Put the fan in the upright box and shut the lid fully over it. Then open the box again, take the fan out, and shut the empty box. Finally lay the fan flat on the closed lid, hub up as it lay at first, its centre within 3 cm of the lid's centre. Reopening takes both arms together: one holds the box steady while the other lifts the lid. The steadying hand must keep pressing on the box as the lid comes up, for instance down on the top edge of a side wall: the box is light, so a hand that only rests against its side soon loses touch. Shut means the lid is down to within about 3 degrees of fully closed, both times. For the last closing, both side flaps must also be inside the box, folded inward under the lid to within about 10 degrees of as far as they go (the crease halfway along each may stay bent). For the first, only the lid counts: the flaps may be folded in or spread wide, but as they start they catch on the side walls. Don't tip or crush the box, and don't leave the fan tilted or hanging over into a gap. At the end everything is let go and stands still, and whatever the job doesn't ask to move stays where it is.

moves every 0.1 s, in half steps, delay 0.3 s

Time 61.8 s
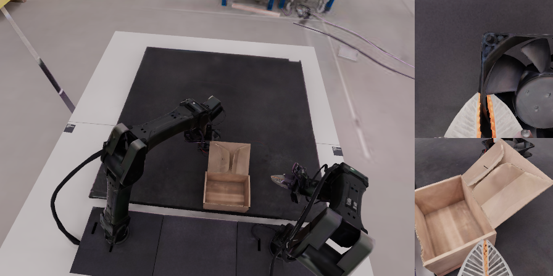C558 R558675318424547545551501586000 L495690363502598521600498500006

L517462396497490510495
L519470398497488510495
L519494398499490510495
L520512402499492508495
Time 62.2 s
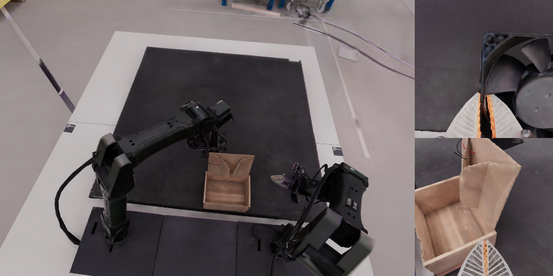C558 R558675318424547545551501586000 L500678348504598521600496500006

L513534417501492510495
L506554429501492512495
L504568449501492512495
L507570463503492508495
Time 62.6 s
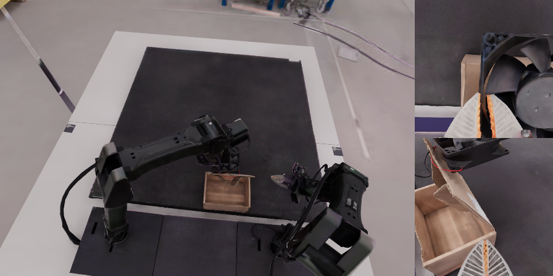C558 R558675318424547545551501586000 L509675331506598521600495498006

L510576473505492506495
L510584477505494506495
L492586483505496510495
L475586488503496514495
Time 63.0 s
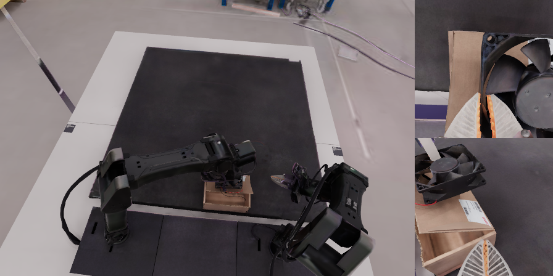C558 R558675318424547545551501586000 L512682321504598519600496498006

L471576494501496516495
L478560500503496516495
L486542503503496514495
L482540502503496514495
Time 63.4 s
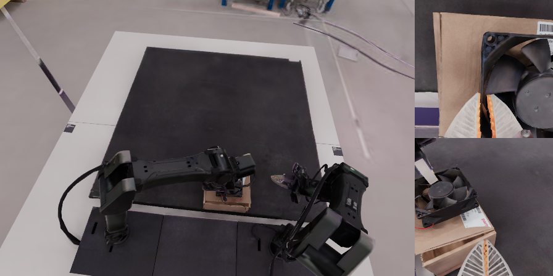C558 R558675318424547545551501586000 L512691317503598518600497498006

L478526500503496514495
L478514500505496510495
L476514500505496510495
L476514500505496512495
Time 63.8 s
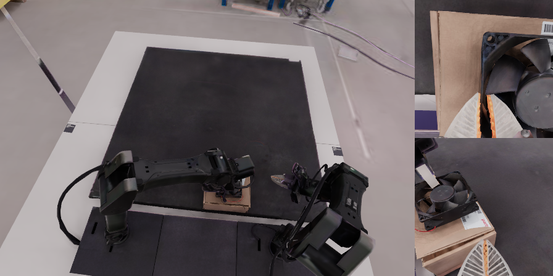C558 R558675318424547545551501586000 L512693317504598519600496498006

L476514500505496512495
L476514500505496512495
L478514500505498510495
L478514502505498510495
L480514500503498510495
L486510501503498506495
L490506501
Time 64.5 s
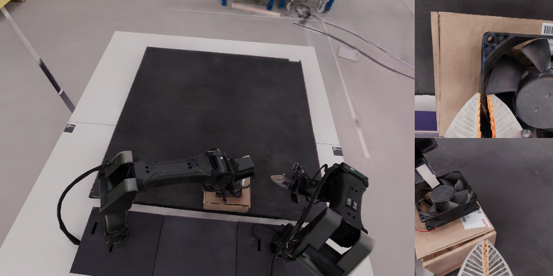C558 R558675318424547545551501586000 L512693318504598520600496499006

L492506499
L496502498
hold
hold
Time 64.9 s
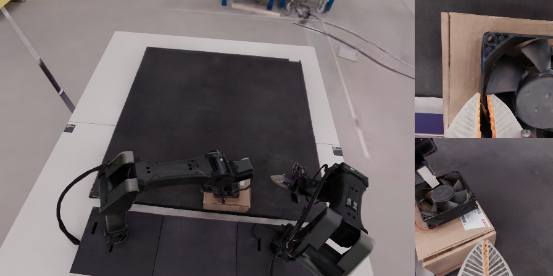C558 R558675318424547545551501586000 L510694318501598521600499500006

L502510502498500502495
L504522504498500504495
L504528504497500506495
L504536504497500508495
L504536504497500508495
L504536504497500508495
L504532504497500506495
L504530504497500506495
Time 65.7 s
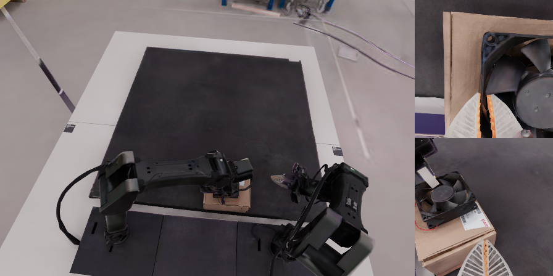C558 R558675318424547545551501586000 L510695318500598521600500500006

L504528504
L504526504
L504506504500500500495
L506486501501500494495
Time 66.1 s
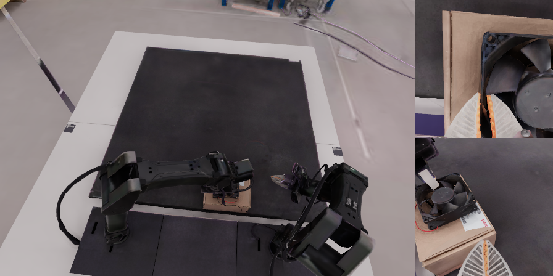C558 R558675318424547545551501586000 L510696318499598521600501500006

L506488501
L504488502
L504488504
L504488502
L504488502
L504488502
L504490502
L502490502
L502490502
L500490500
L498494500
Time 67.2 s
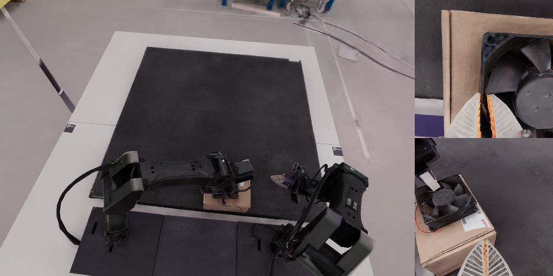C558 R558675318424547545551501586000 L510697318499598521600501500006

hold
hold
hold
hold
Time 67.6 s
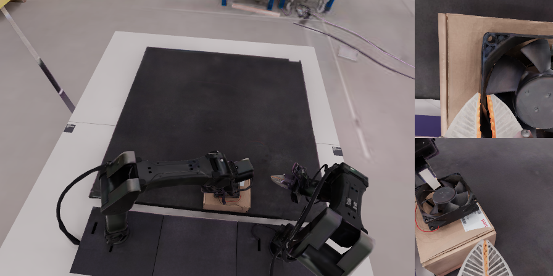C558 R558675318424547545551501586000 L511695318501598522600499500006

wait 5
L500510498498500504495
L500516498497500506495
L500520498497500506495
L500522498497500506495
L500522498497500506495
L500522498497500506495
L500522498497500506495
L500522498497500506495
L500522498497500506495
L500516498
L502508498
L502508498
L502508498
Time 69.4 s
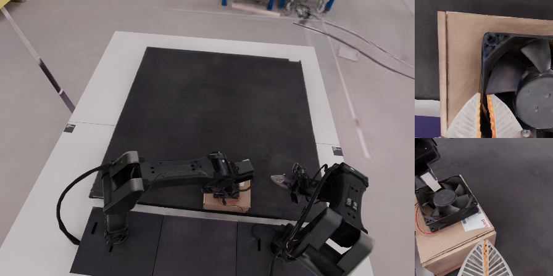C558 R558675318424547545551501586000 L510697318499598521600501500006

L500508498
L500508498
L500508500
L500508500
L500508500
L502508498
L500508498
L500502500
L500498500500500500495
L500498500500500498515
L500498500500500498515
L500498500500500498512
L508498499
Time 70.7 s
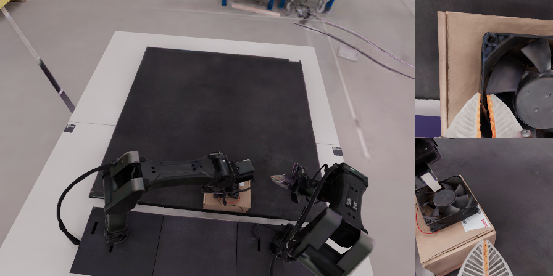C558 R558675318424547545551501586000 L510697318499598521600501500007

L510498499
L510498499
L514476495503502488500
L517456492504504482500
L518434496508510475500
L518410500514516471500
R500500500500500500515 L514384505525532466508
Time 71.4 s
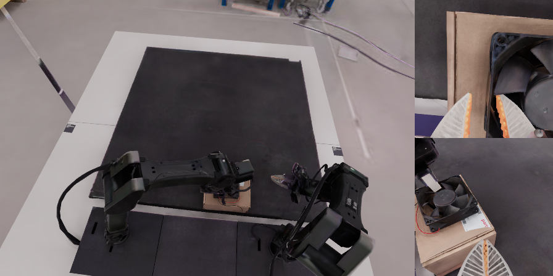C558 R558675318424547545551501586000 L509697318496598521600504500020

R500500500500500500515 L507368509533546463508
R500500500498500500526 L481388508541558468515
R500500500500500500516 L462412507548566472511
R500500500500500500523 L450436504550570478516
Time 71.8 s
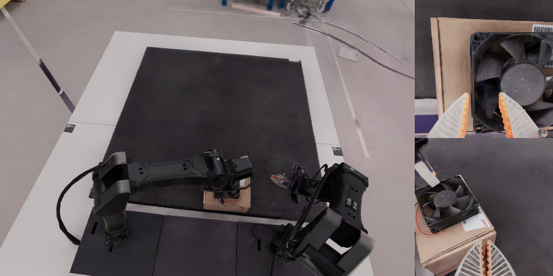C558 R558675318424547545551501586008 L512688318511597524599491492025

R500500500500500500515 L454440506552572475511
R500500500500500500523 L460440505554572471516
R500500502500500500516 L462438503552574469511
R500500500498500500523 L464440499551576467516
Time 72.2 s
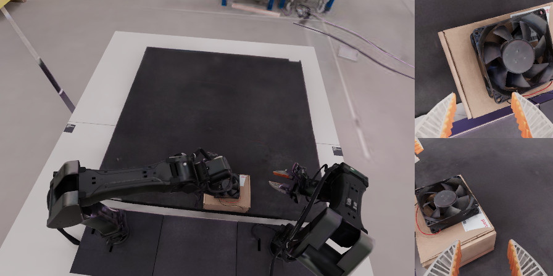C558 R558675318424547545551501586040 L505681315530590531590483460045

R500500500500500500515 L467440493549580466511
R500500500500500500522 L469442485549584466516
R500500500500500500516 L470442477549586464511
R500500500500500500508 L460444499549564466517
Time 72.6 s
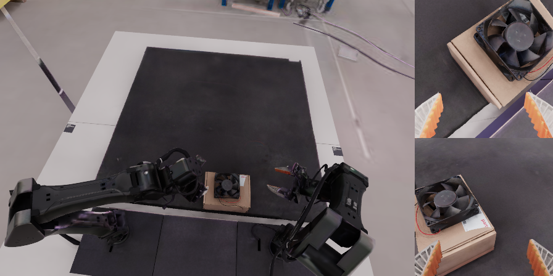C558 R558675318424547545551501586070 L495678315551580533569485429066

L448448521547542468512
L467454517538526475506
L492460501529522481500
L513466487521522486500
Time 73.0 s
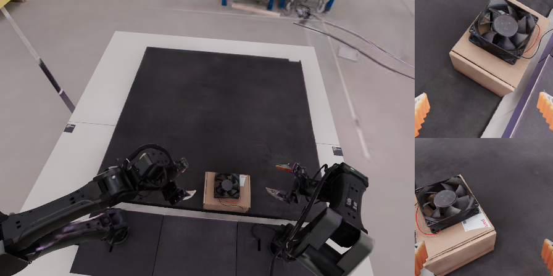C558 R558675318424547545551501586089 L486675316569567527544491411087

L511470493517514488500
L508472495515508489500
L506472497513506489500
L504478500511504491500
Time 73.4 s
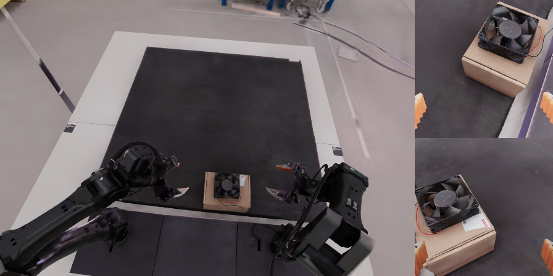C558 R558675318424547545551501586089 L482673318574561527537496407090

L502480500507502493500
L500490502
hold
hold
